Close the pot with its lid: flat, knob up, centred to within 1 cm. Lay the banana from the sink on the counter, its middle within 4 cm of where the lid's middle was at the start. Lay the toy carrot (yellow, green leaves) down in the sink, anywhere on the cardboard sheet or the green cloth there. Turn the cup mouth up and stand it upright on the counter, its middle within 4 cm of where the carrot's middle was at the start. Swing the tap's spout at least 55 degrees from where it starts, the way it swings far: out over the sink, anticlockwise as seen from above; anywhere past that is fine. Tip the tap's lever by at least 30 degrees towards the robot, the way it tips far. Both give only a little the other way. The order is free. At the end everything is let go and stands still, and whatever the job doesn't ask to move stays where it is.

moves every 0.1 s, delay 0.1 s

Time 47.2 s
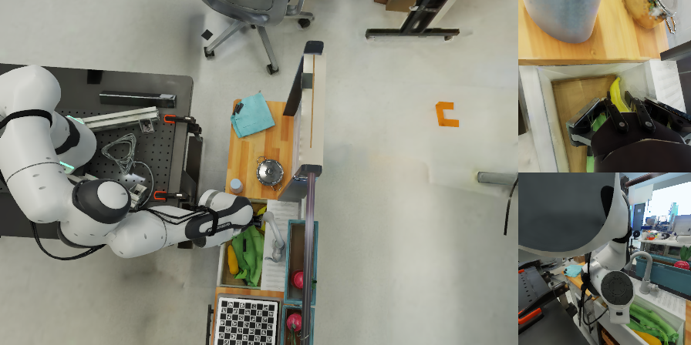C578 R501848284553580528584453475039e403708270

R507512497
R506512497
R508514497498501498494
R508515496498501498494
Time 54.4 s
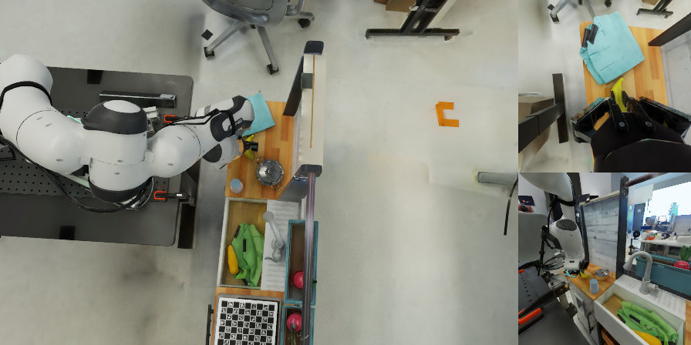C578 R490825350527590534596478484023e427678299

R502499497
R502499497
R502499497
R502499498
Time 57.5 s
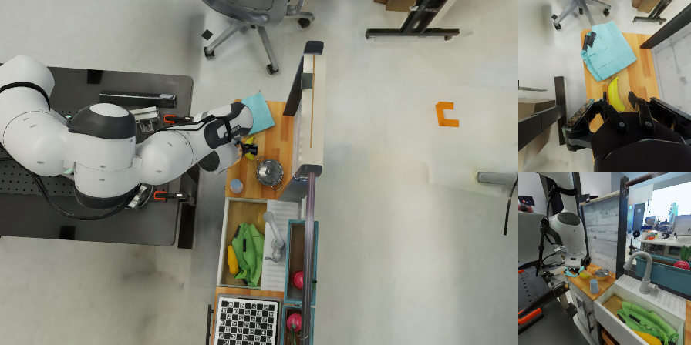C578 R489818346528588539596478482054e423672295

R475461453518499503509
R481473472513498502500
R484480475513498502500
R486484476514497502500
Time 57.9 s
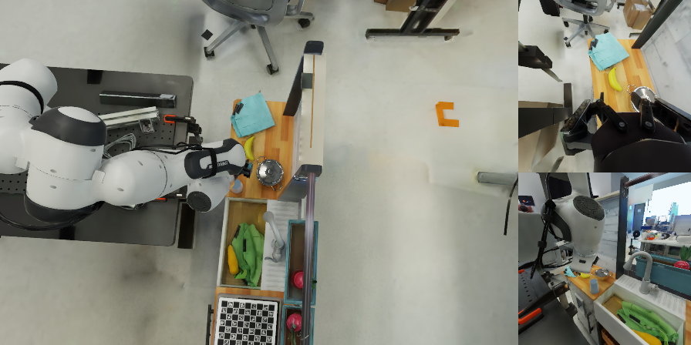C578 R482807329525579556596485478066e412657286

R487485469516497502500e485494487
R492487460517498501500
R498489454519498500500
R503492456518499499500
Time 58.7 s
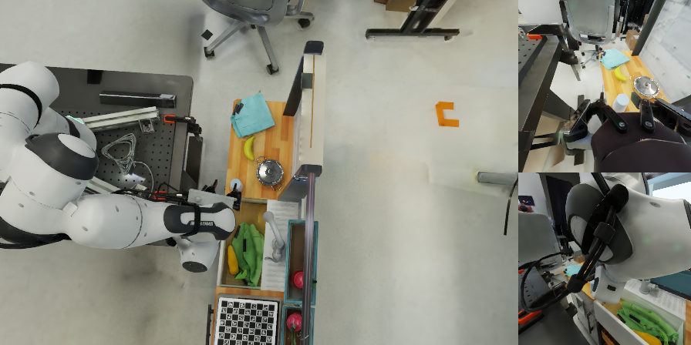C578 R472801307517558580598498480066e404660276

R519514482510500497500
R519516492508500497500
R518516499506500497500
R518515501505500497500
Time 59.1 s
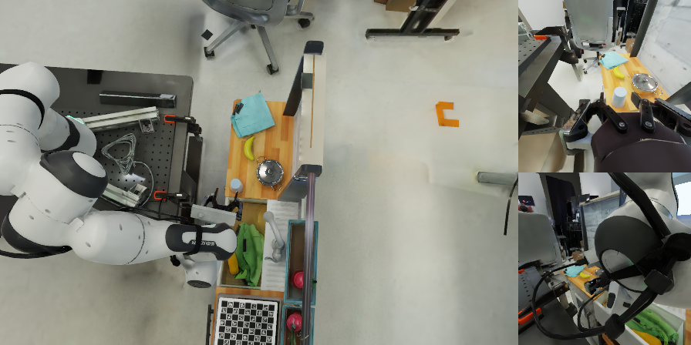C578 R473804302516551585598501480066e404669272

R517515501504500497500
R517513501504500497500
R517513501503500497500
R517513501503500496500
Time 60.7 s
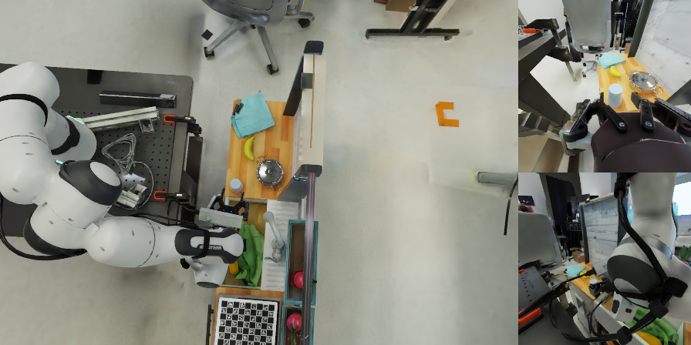C578 R478811303517545587598501481066e406681271

hold
R499498500
R498498500
R498498500
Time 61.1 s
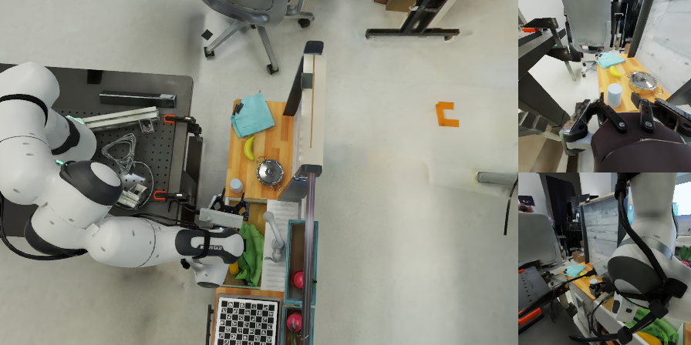C578 R479812303517545588598500481066e406681271

R498498500
R498498500
R498498500
R499498500
R499498501
R499499501
R498499501
R498499501
R498499501
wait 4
R501505504
R502512509
R503519514
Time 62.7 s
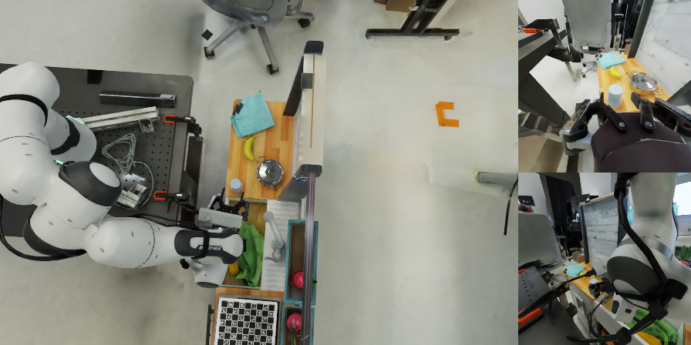C578 R478811303517545588598500481066e406681270

R505525516
R507529516
R508530516
R509530514
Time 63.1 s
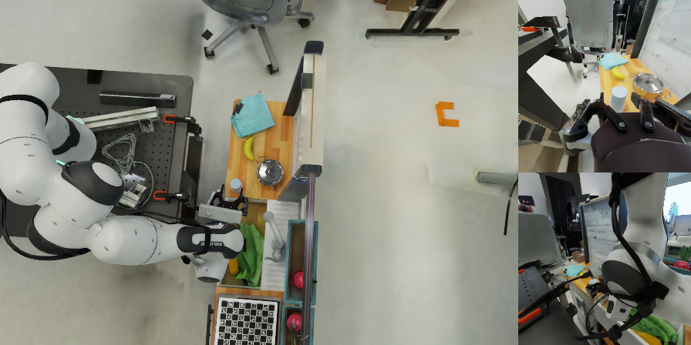C578 R477814308516544588598501482066e407683271

R511529512
R511525507
R512520502
R512517499498502499500
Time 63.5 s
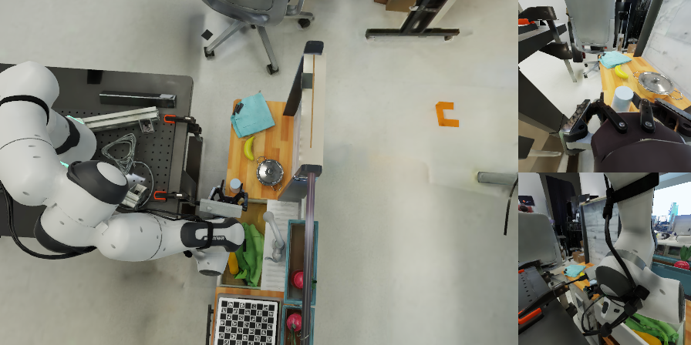C578 R477818312515544589599501483066e408685272

R512515497498503499500
R512515497498503499460
R512514498499502499460
R510513500499502499460
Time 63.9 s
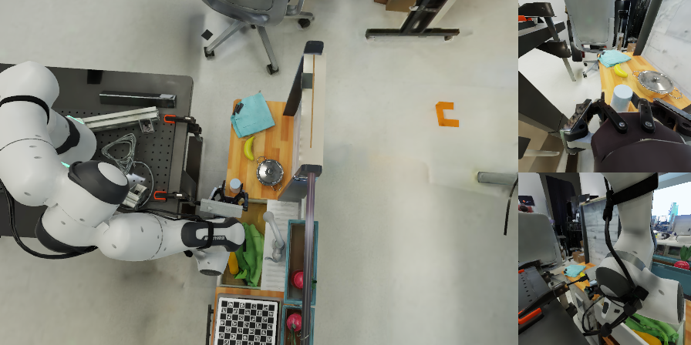C578 R478819312515545588598501482058e408687272

R508510501500502500460
R505506501500501500460
R502505499499501500460
R501505499499501501460
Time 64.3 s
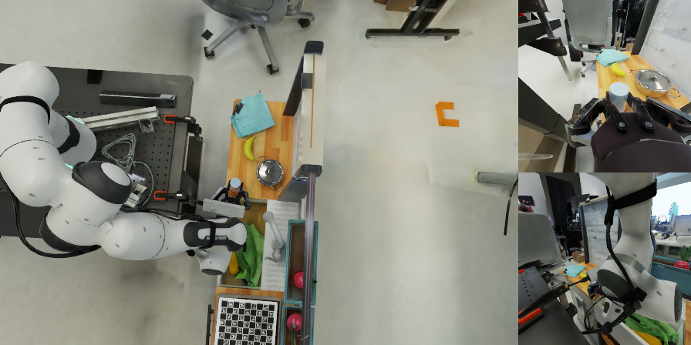C578 R480820312517545588598500481042e409689272

R500505499499501501460
R500505499
R500505499
R500505499
R499505499
R499501498491500502490
R499496498484500503490
R499494500476500505490
R496491501471500507490
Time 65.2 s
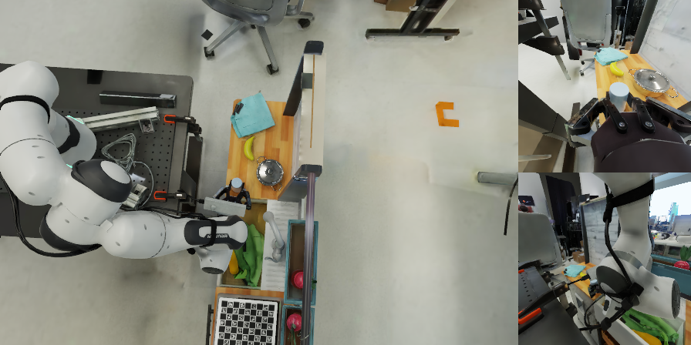C578 R481821312518549586598499480042e410686274

R492491504469500508490
R488490507469500508490
R483490507470500509490
R480490507471500509490
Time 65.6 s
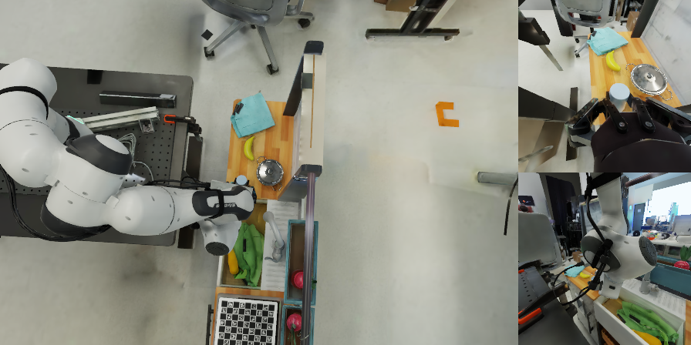C578 R485820314516571568598497480042e415673283

R478490506472501509490
R478490506473501509490
R478490505473501509490
R478490505473501509490
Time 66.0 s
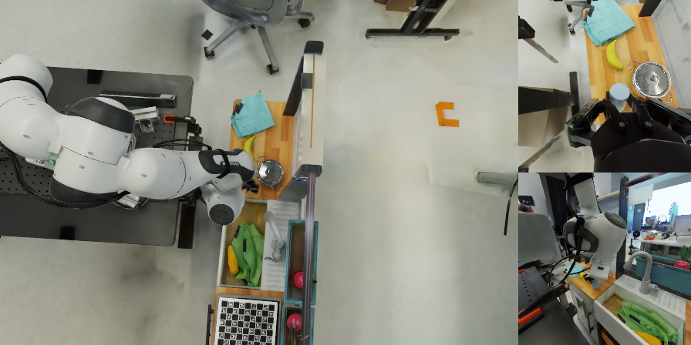C578 R486820317512588546598497481042e421664297

R478490504473501509490
R479491504473501509490
R481492503473501508490
R482493502473501508490
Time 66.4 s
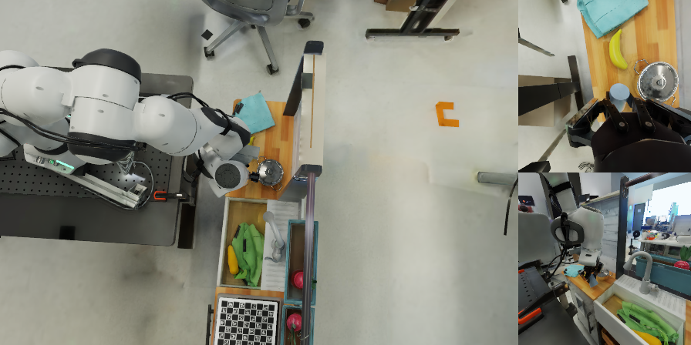C578 R485821320506598521598498480042e427659320

R484494501473501507490
R486494500473501507490
R488497499473502506490
R487500498473502507490
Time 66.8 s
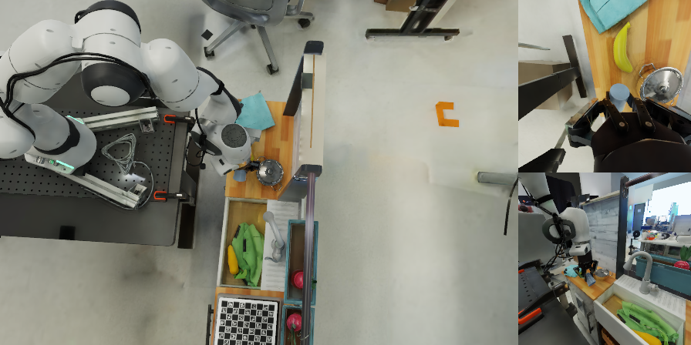C578 R484820324501600497598499481042e427660345

R488503497473502508490
R491505495473503508490
R495507491479503506490
R496509487484503505490
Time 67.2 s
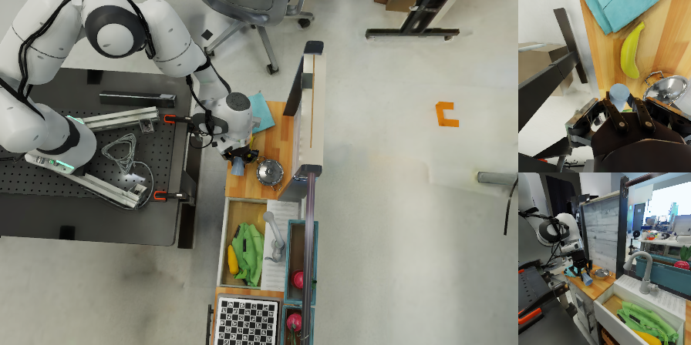C578 R482821329496595469598498482042e419669374

R496510483489503505490
R495506480493504505490
R495504481495504504490
R494503484496504504490
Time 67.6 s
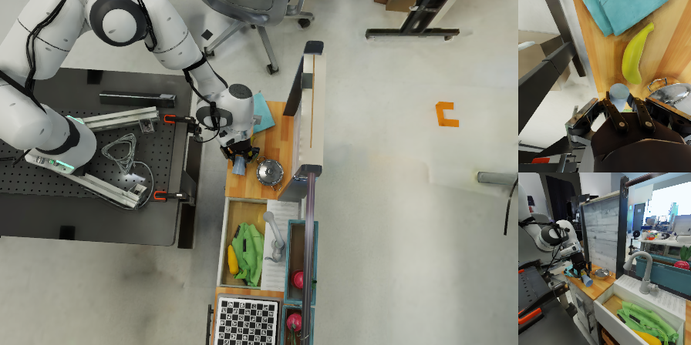C578 R483824328496591458599497483042e416677382

R491504486497504505490
R490504488497504505490
R490503488498504504490
R490503488498504504490
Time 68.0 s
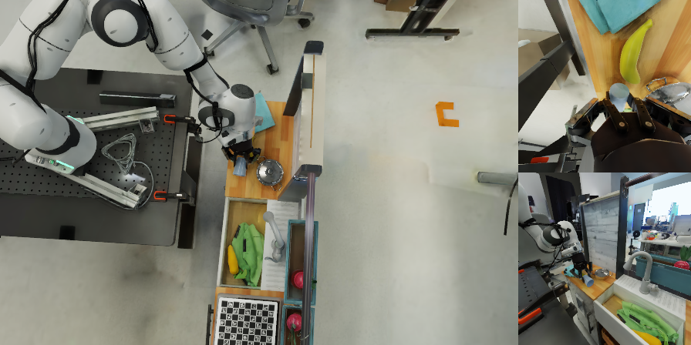C578 R484824328495590457598497483042e416679383

R489503488498504504490
R489503488498504504490
R489503488498504504490
R489503488498503504490
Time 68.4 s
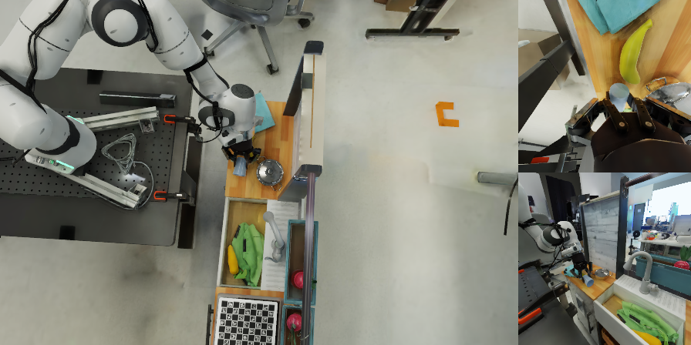C578 R484825328495590457598497482042e416679383

R489503488498503504490
R492502493498504504490
R495501498499504504490
R495501498499504504524
R495501497499503504524
R493501494499503504524
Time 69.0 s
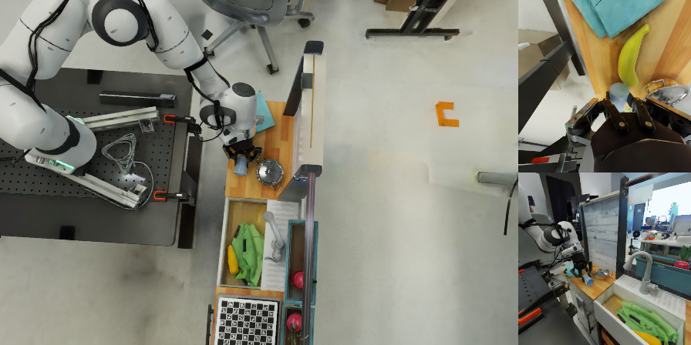C578 R485825329495590456598497482046e415680383

R491500492499504504517
R489499491499504504508
R489497491499504504500
R492497492499503504500
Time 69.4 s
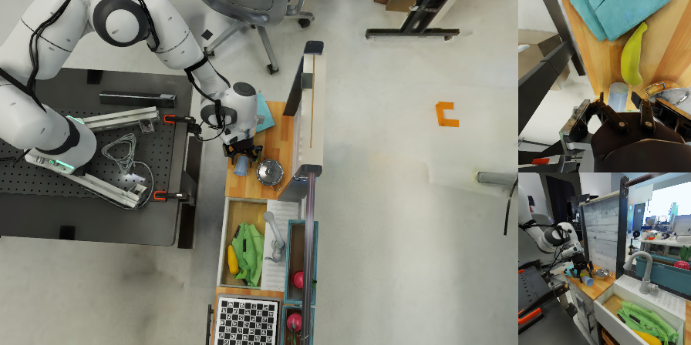C578 R484826329494589456598498482067e415681384

R495496493500503502500
R498496496
R499497499
R499497502
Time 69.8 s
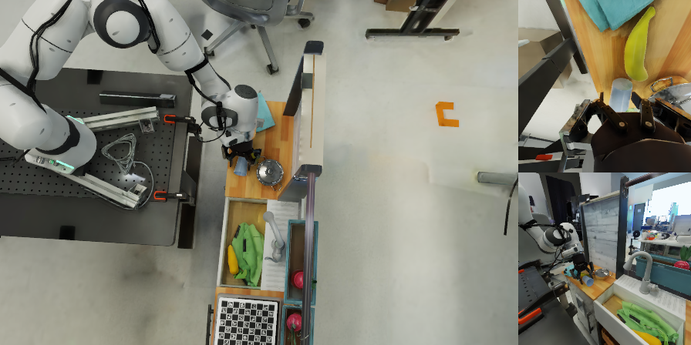C578 R483826326491589455598499480067e416681383

R499497504
R499493505508502499500
R498489505515505497500
R497488504522506496500
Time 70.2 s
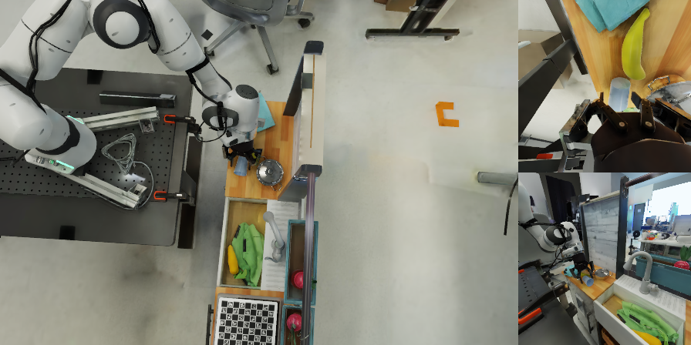C578 R483825327491590457598500478067e417678380

R498487502526505494500
R498489502528503492500
R497491503528501491500
R495494503527500490500
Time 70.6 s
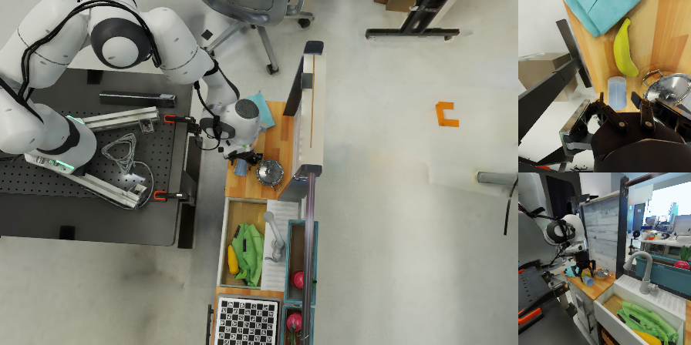C578 R484823328492598480596502472067e424668365

R493496503525500490500
R491497502524500491500
R490499501523500491500
R489501501523500491500
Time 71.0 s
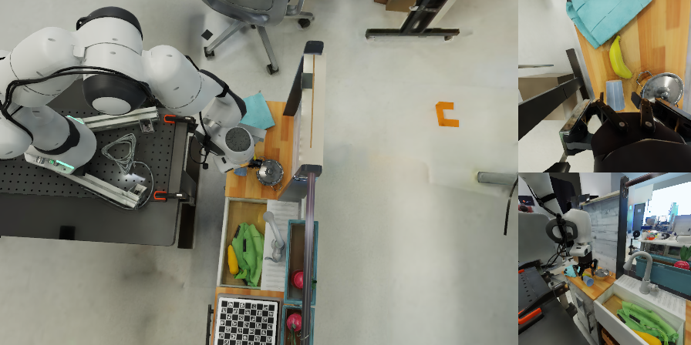C578 R486821329500600506596502472067e428660341

R488503501522500492500
R486505501522500492500
R485508503522500493500
R484513507523500494500
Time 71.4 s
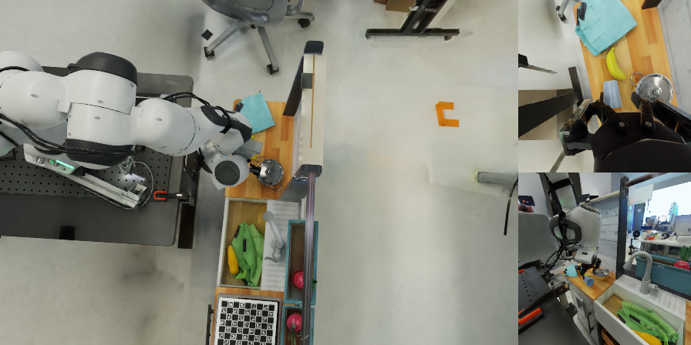C578 R487817328510594533596499473067e425659311

R484516511524500495500
R486519513525501495500
R490521514526501495500
R493525514521502496500
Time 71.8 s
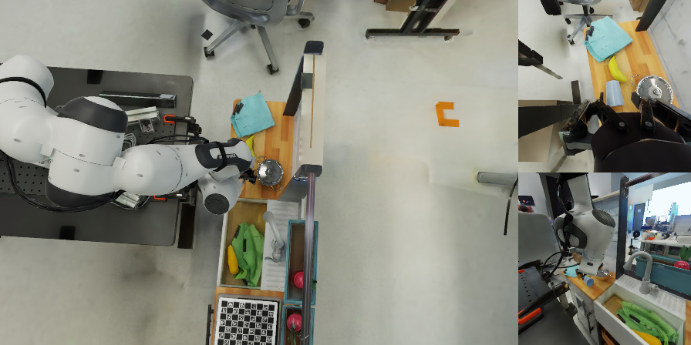C578 R485816327515582555597499474067e419663292

R496528514517502497500
R496529516513502498500
R496530518511502498500
R496529518510502499500
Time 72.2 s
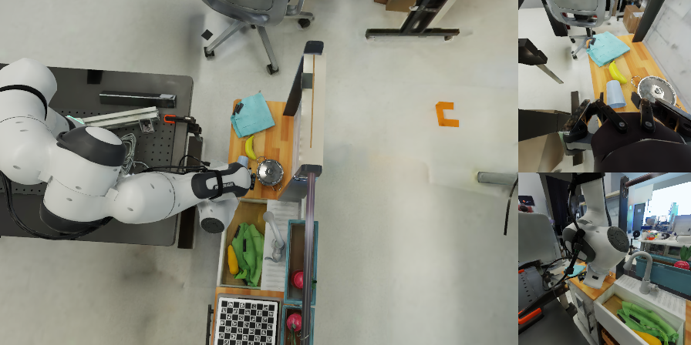C578 R484818326519571568597499474067e415670282

R495526516508502500500
R495523515506502501500
R494520514504502501500
R493518514502502501500
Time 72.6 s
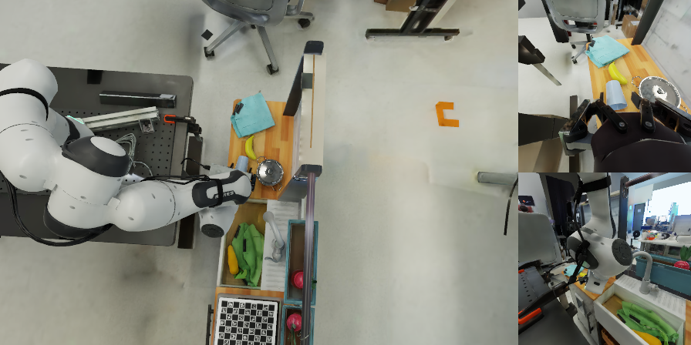C578 R485820327521566572596498474067e414675280

R492518514
R491518514
R492517512
R495514507
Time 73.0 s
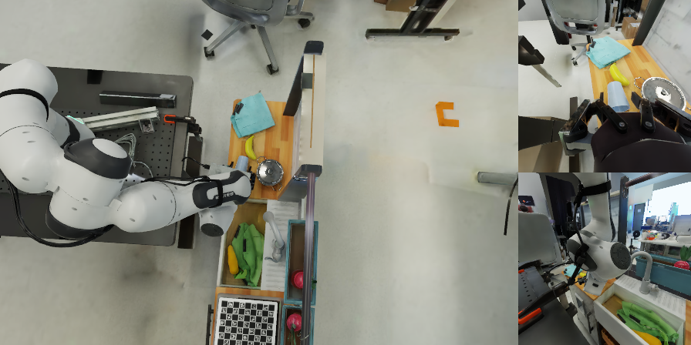C578 R484822329521565573596499473067e414677280

R499509502
R502504498
R502501498
R501499498
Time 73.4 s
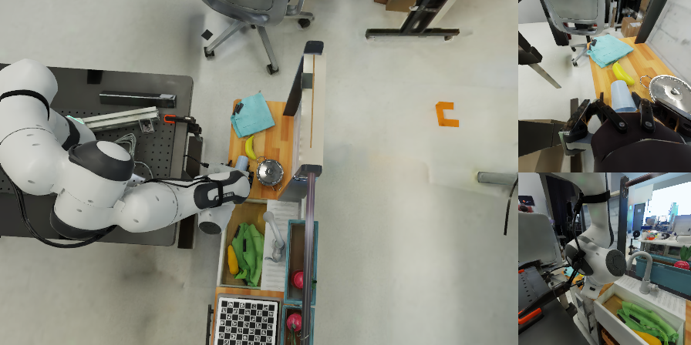C578 R483825331522565573596500472067e415680280

hold
R498498499
R498498499
R498498499
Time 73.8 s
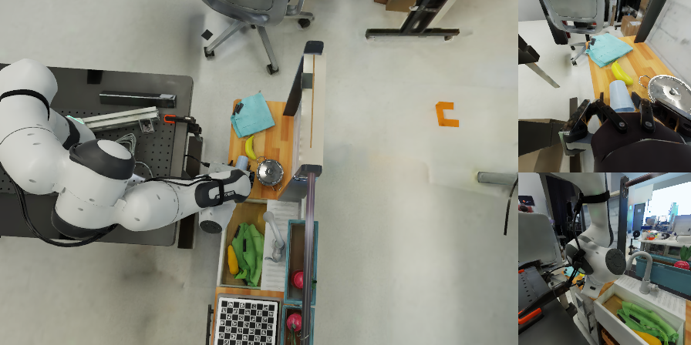C578 R484825331522565573596499472067e415680280

R498498499
R498498499
R498498499
R497498499
R497499499
R497499500
R497499501
R497499502
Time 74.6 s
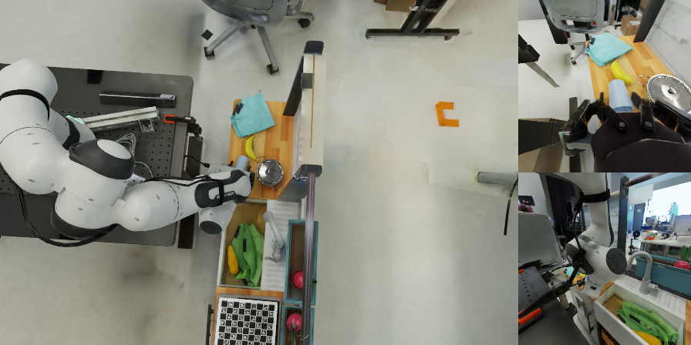C578 R484825330522566572596499472067e415680280

R498499502
R499499501
hold
hold
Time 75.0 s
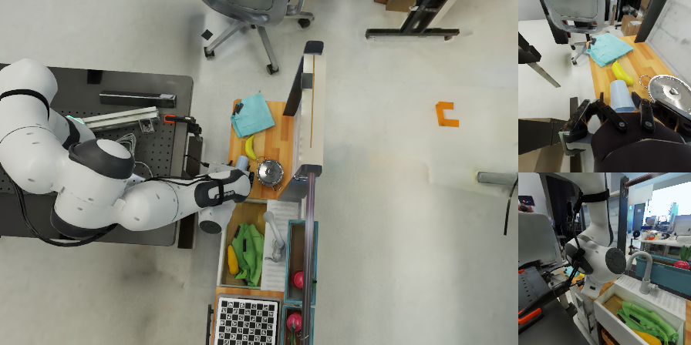C578 R483825331521566572596499472067e415679280

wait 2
R500500500501500501460
R500500500501500501460
R500500500501500500460
R500499501501499500460
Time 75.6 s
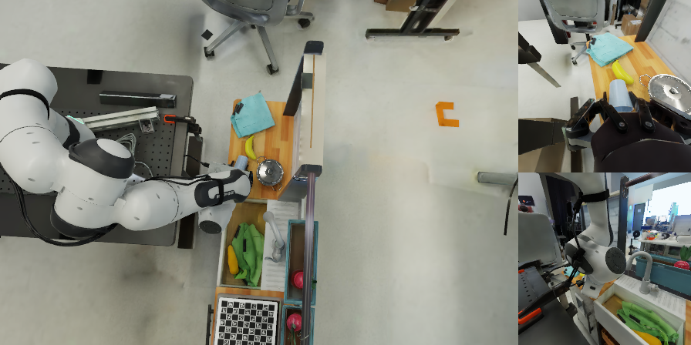C578 R483825330521566572596500472054e415679280

R500499501501499500460
R500499501501499500460
R501500500500500500460
hold
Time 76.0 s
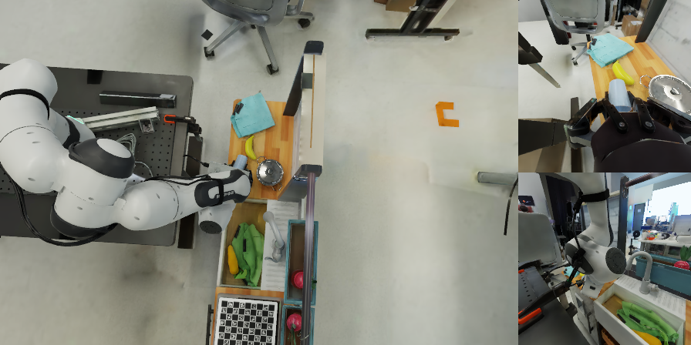C578 R483825331521566573596500472046e415679280

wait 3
R501489499496498501490
R501477499493496501490
R499467499489494502490
R495461500487492503490
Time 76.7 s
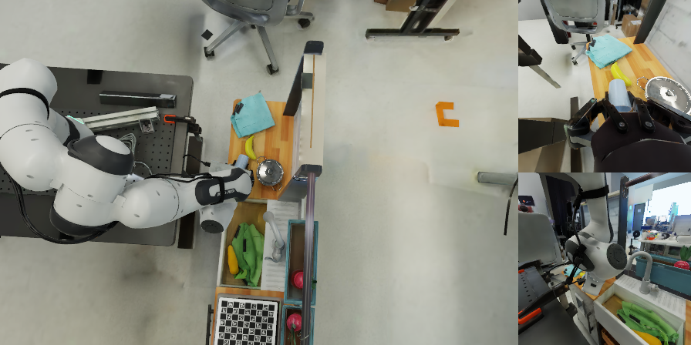C578 R485822330520567572596500473046e416676282

R494462500482491504490
R495465500478490504490
R499476503475489503490
R504486506474488502490
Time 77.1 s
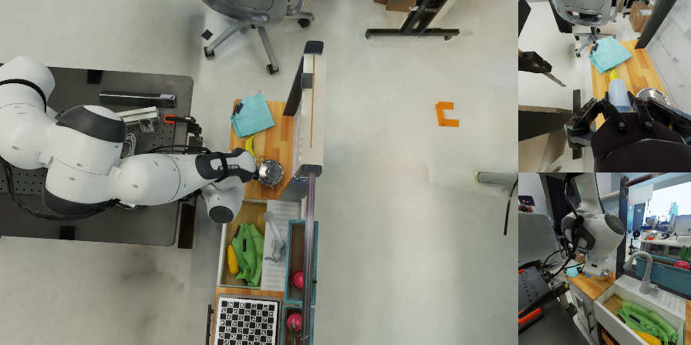C578 R487811331512577563598499482046e418662293

R507494508473487501490
R509500508473487500490
R511502506473488499490
R512502505474488499490
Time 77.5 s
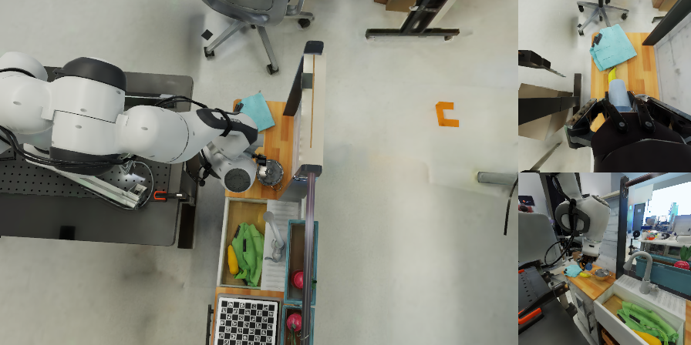C578 R491807335504590543600498495046e422654311

R515502504474488499490
R517502504475488498490
R520504505475488497490
R521507506475487496490
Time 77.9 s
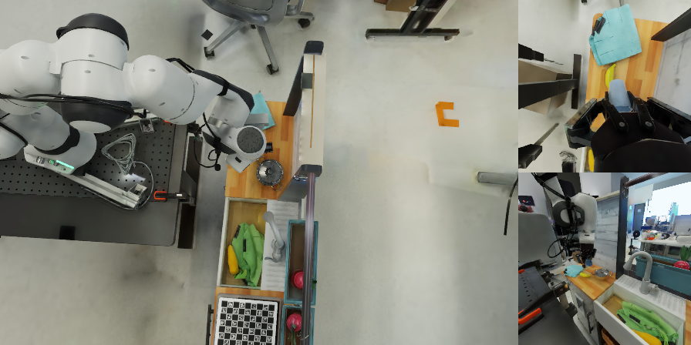C578 R495806339499598518600499507046e424651332

R522513506476487495490
R523519506476487494490
R524527505476486493490
R525532504476486492490
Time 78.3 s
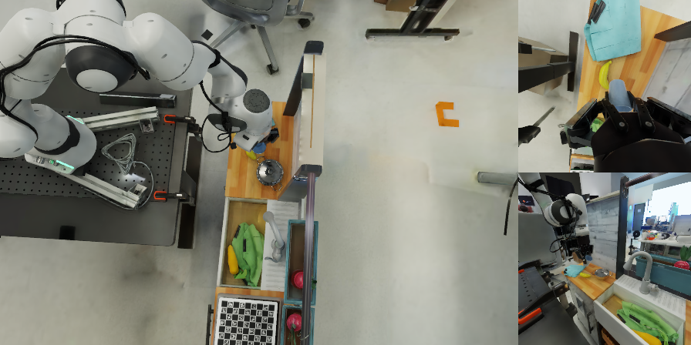C578 R501804342502600494598499519046e422653351

R526535504476485491490
R526536505476485491490
R527536505476484491490
R527535505476484492490
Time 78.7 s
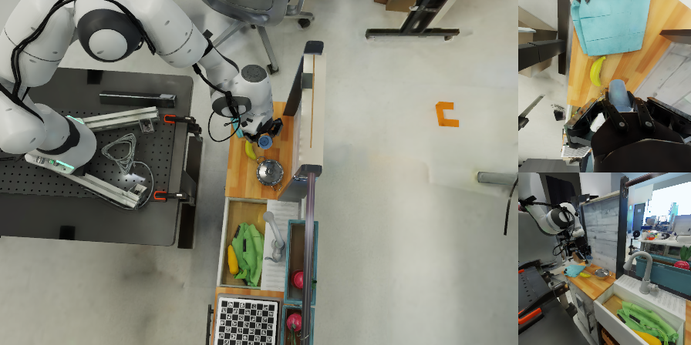C578 R506807345510596474596498528046e420661368

R526535504477484492490
R524535502479486493490
R520534499482487495490
R513530495487491498490
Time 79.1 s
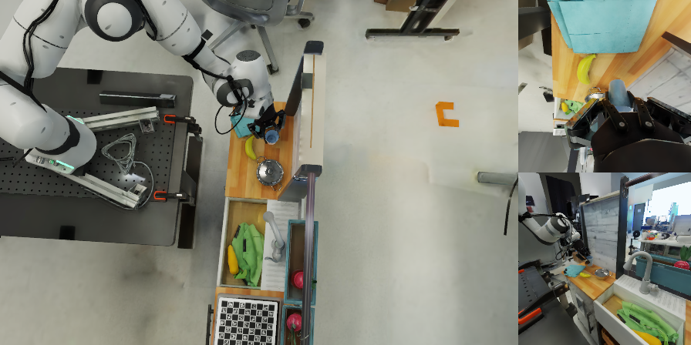C578 R513811350524586455591497541046e414676384

R508530492491493500490
R504529489493494501490
R502529489493495502490
R500528490494495502490
